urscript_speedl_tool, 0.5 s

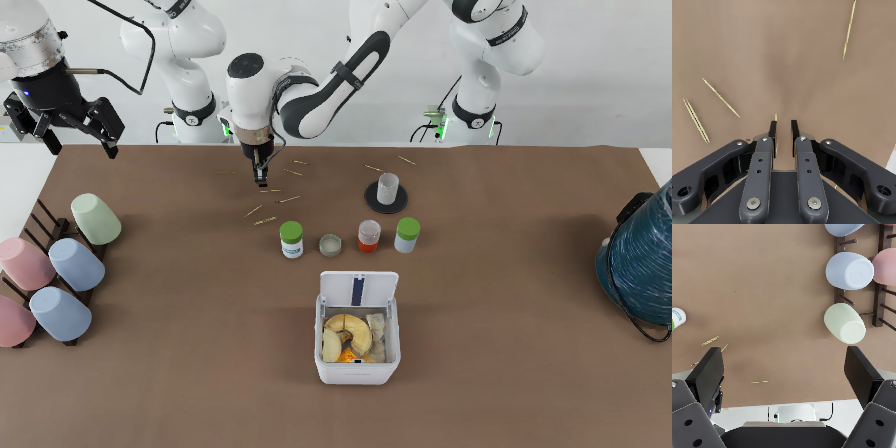R -383 518 512, 0 100 -1, -100 0 8, 88. L -165 852 761, -2 100 5, -12 -5 99, 18. Camera 889, 2 81 59, 100 -2 0

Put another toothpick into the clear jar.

speedl(in_tool([0.000, 0.000, 0.000, 0.00, 0.00, 0.00]), a=5) # right
rq_move(0) # right
speedl(in_tool([0.000, 0.001, 0.017, 0.00, -0.01, 0.01]), a=5) # left
rq_move(204) # left
